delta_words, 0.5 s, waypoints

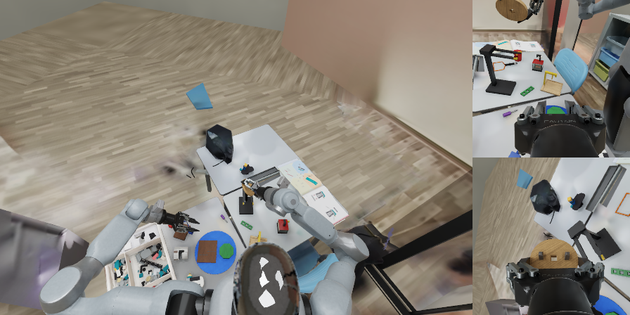R 65 935 578, -46 66 59, 64 71 -29, 92. L -177 1029 411, 82 57 -2, 8 -15 -98, 39. Camera 1292, 1 77 64, 100 -1 0

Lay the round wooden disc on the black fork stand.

R right 1 down 1 away 1 tipaway 0 close 41 L left 84 up 2 away 36 tipaway 5 cw 10 tipleft 17 close 1
